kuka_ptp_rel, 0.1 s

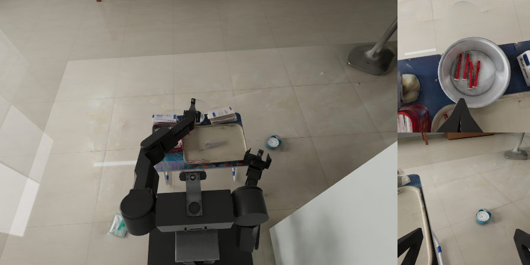R joints 10 4 -16 -110 -5 -11 28, 388 -371 86, 88 -38 -30, -40 -92 0, 99. L joints 65 0 -75 49 63 39 -51, 654 6 100, 54 -3 -84, -13 -99 -5, 0. Camera -197 -27 1294, 52 0 -85, -4 -100 -2

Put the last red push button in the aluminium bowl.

L: PTP_REL {A1 -0.24, A2 -0.11, A3 0.01, A4 0.59, A5 0.06, A6 1.93, A7 -0.91}
L: GRIP(13.2)
